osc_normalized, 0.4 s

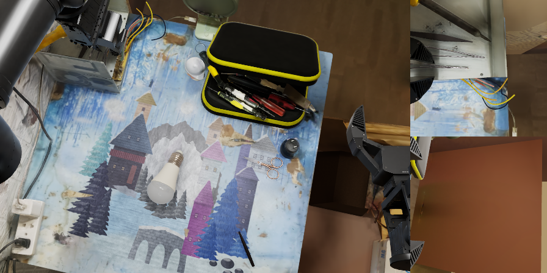R 482 -236 255, 97 12 -22, 13 -99 2, 94. L 584 284 115, 13 4 -99, -14 -99 -6, 17. Camera 190 35 1000, 25 3 -97, 12 -99 0

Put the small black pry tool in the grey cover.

[0.000, 0.000, 0.000, 0.000, 0.000, 0.000, -1.00, -0.258, -0.361, 0.216, 0.156, 0.143, -0.125, 0.64]
